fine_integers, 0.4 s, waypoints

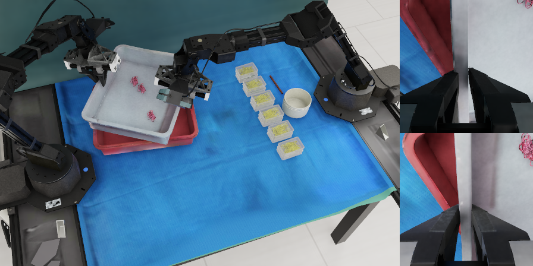R 58 79 154, 10 14 -99, 53 83 17, 8. L 200 280 157, -10 -14 -99, -53 -83 17, 6. Camera -646 269 1039, 54 -19 -82, -32 -95 1
5769,7883,15417,8647,29511,2479,755,20008,28003,15694,28554,-8372,-762,587

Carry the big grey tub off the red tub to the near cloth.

-8520,2487,15739,12642,27860,2513,0,10360,18358,15279,27260,-12264,-1254,0
